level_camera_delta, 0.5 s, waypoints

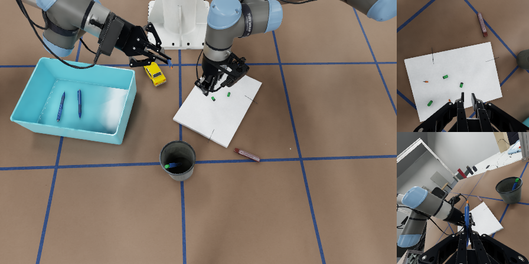R -65 576 483, 86 49 -16, -48 66 -58, 9. L 69 734 487, -6 100 -8, -69 -9 -72, 24. Camera 802, 4 91 41, 100 -5 0

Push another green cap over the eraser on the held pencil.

R500500500500500500491 L516521508508530492500
